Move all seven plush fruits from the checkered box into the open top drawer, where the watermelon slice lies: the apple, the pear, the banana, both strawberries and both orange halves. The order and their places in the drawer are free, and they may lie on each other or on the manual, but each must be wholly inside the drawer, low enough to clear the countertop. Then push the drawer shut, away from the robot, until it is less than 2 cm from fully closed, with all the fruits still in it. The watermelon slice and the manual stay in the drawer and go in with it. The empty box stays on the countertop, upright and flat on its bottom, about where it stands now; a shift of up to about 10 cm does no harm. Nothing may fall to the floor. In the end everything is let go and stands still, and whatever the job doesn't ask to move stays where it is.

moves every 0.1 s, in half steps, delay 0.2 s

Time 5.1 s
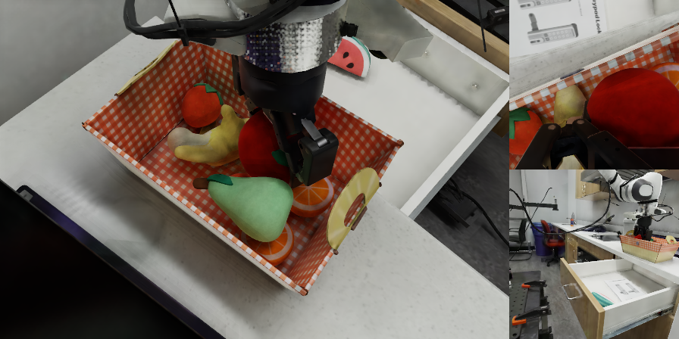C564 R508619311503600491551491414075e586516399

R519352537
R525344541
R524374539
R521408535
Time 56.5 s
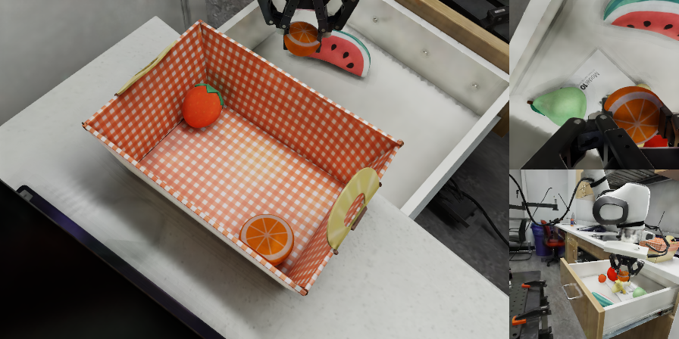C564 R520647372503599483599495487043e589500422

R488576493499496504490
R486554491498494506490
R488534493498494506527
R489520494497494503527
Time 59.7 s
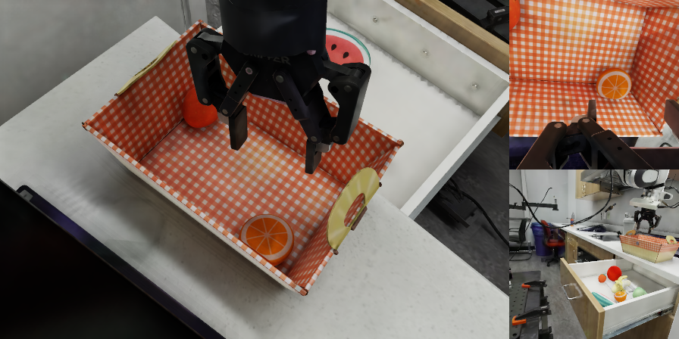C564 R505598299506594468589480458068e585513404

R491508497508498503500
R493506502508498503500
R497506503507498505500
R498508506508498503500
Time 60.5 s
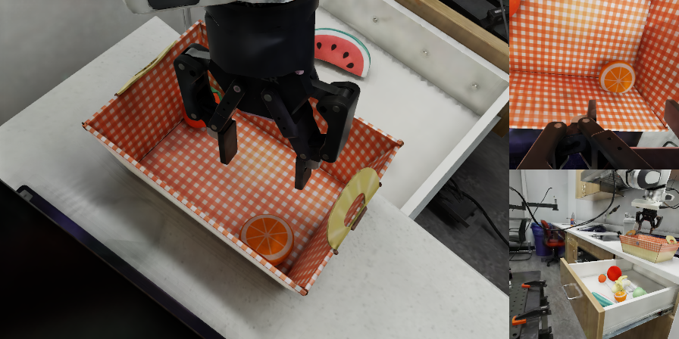C564 R503599297506595470589481458068e583517402

hold
hold
hold
hold
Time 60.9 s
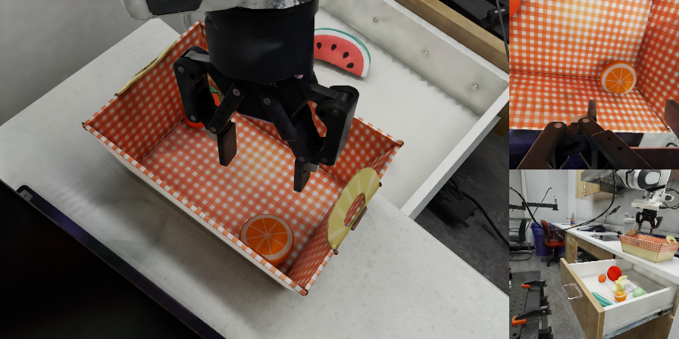C564 R503600297505595470589482458068e583517401

hold
hold
R500514494500500500506
R500530487500500500506
R498558478501502498505
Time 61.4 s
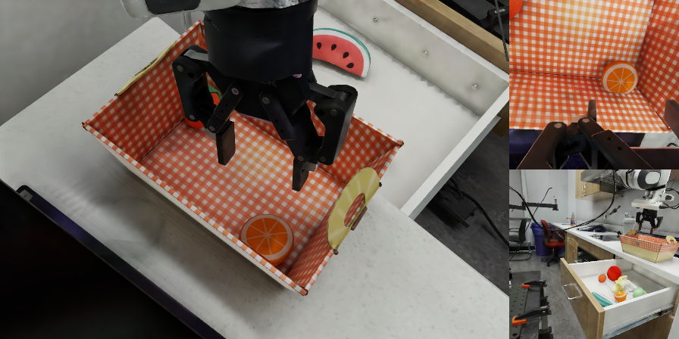C564 R503600297505595470589482458068e582518401

R495580468499504497500
R490572469
R490576464
R490574462496504500500
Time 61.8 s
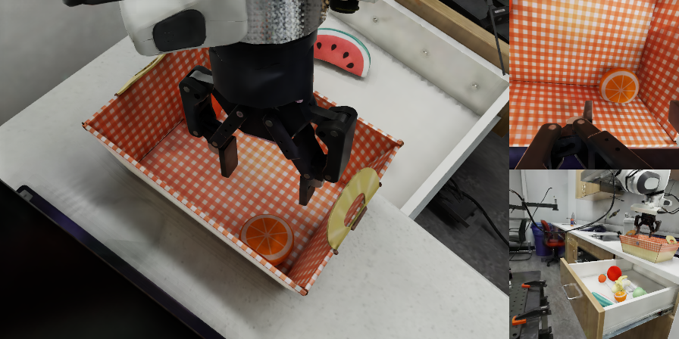C564 R504607295507596472588481457074e581521399

R492572463496504500500
R492570463496502500500
R492560465493502502500
R490550469493502502500
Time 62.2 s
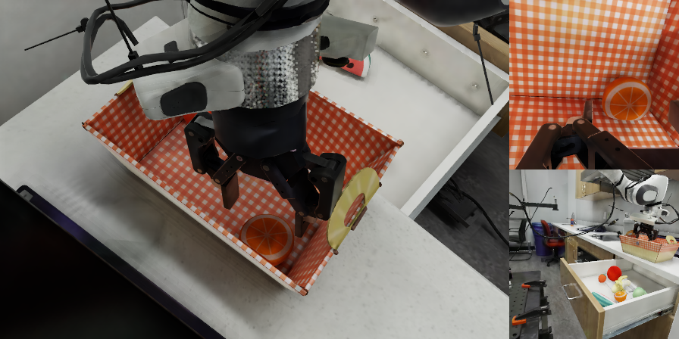C564 R504618292508596473588481456074e579527396

R491536473493502502500
R491524478493502502500
R492516480493502502460
R494510483493502502460
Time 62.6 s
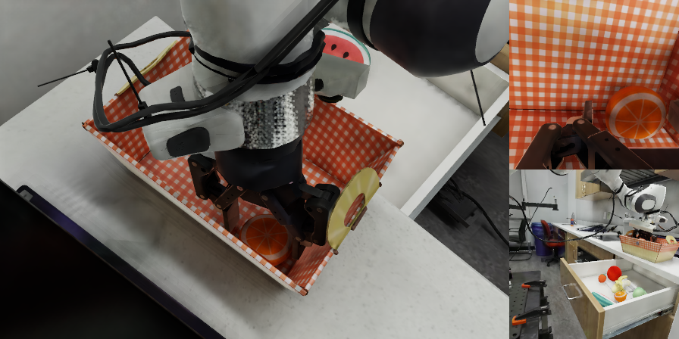C564 R504626290508596473588481456074e578533393

R494506483493502502460
R495504485495502502460
R494502487495502502460
R494504487496502500460
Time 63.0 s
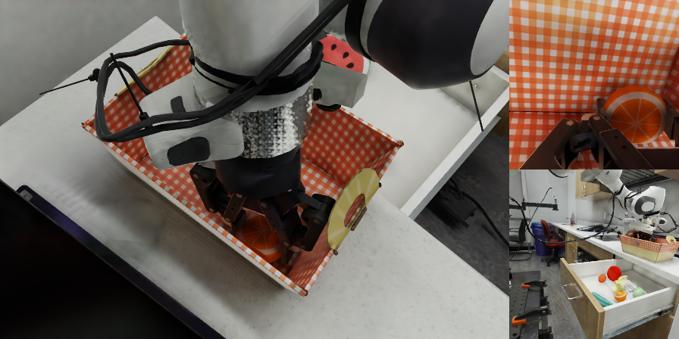C564 R504628289507596472588481456051e578534393

R493484495496502500460
R494466504496502500460
R497424520
R500388536
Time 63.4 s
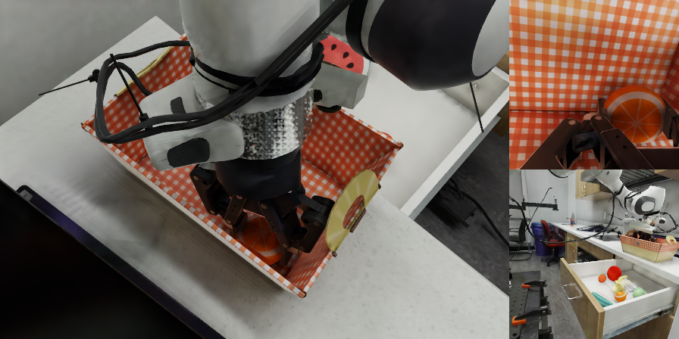C564 R504627288507596472588481456050e578534393

R509356550
R522342561
R532352565
R536368564
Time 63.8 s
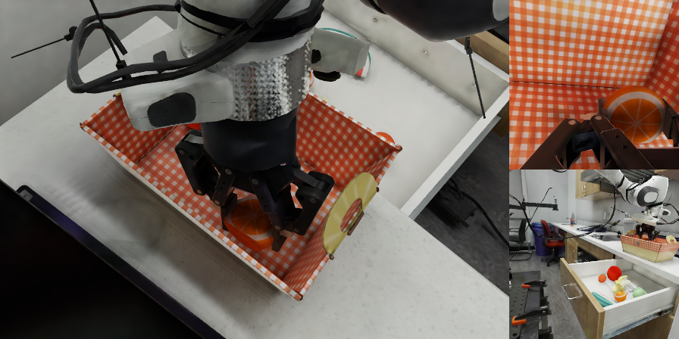C564 R501614289505595470588482456050e579529395

R535404555
R531434548
R527468538
R521490529
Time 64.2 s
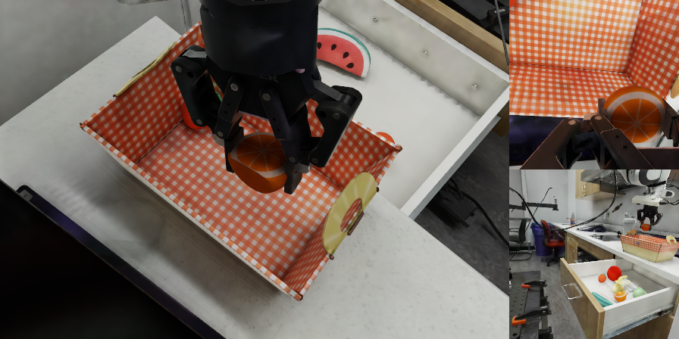C564 R503594294505595469588481456050e583518401

R519500524
R516502521
R516498521
R514496520
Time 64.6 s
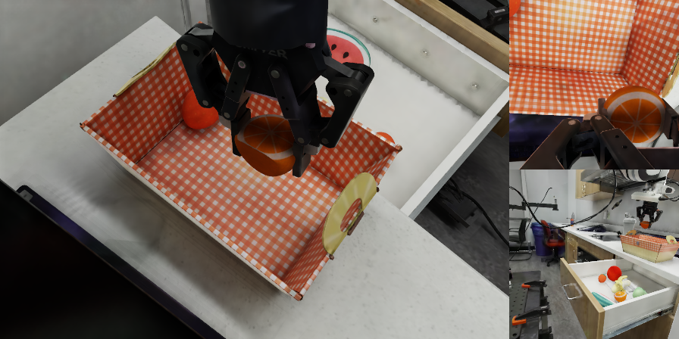C564 R504591296506595470588481456050e584516402

R513494517
R512494513
R510496508
R506500502
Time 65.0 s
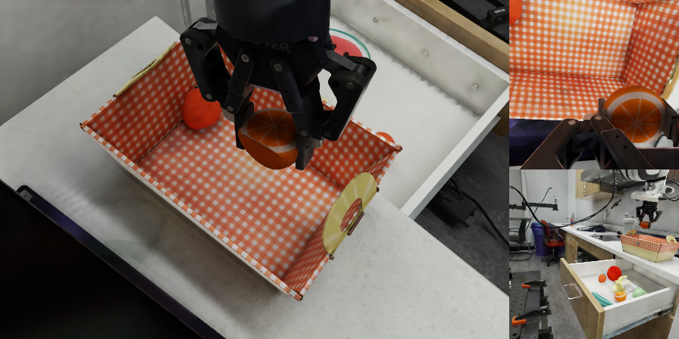C564 R505591298506595471588481456050e584514403

R503502497
R500504494
R499502491
R497500490
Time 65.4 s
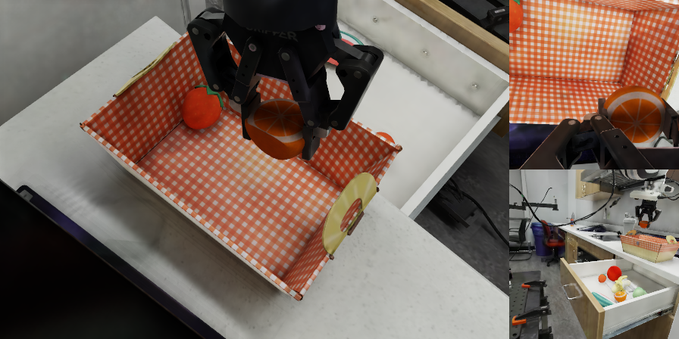C564 R506591300507596472587481455050e585513404

R496500492
R496500494
R494500493
R494500493
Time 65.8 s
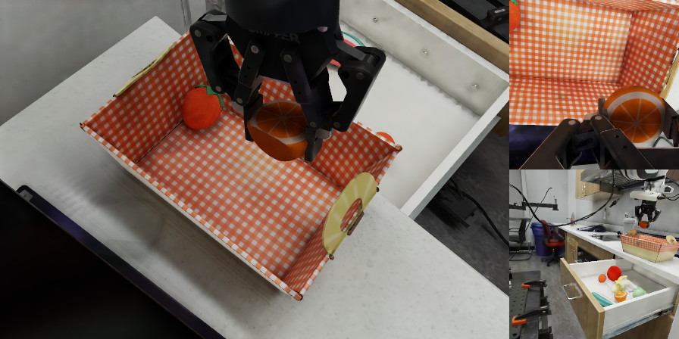C564 R507591299507595471587480455050e585513404

R494500493
R496502494
R496502494
R495502496
R497502497
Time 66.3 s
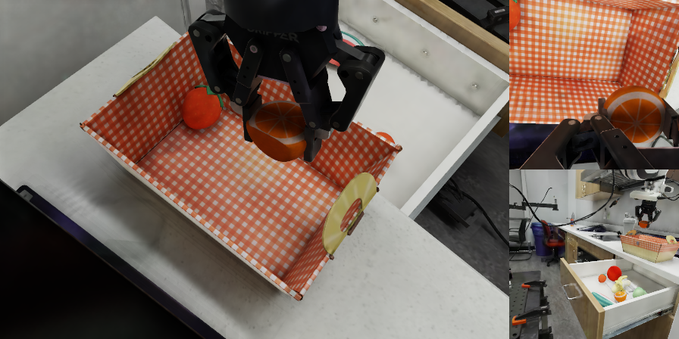C564 R506591299507595471587480456050e585513404

R497502497
R497502497
hold
hold
hold
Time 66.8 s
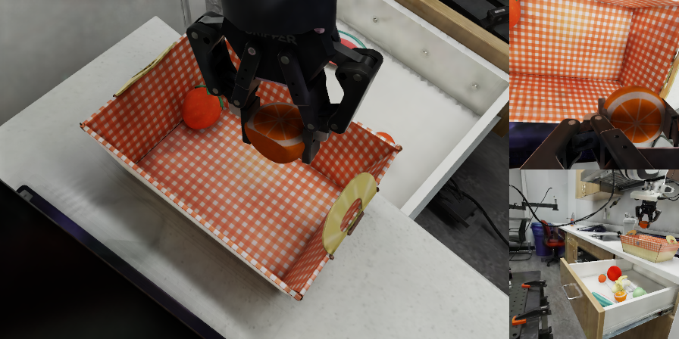C564 R506591299507595470588480456050e585513404

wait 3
R516502521
R529506538501498503490
R560514580504492506490
R590516620508488507490
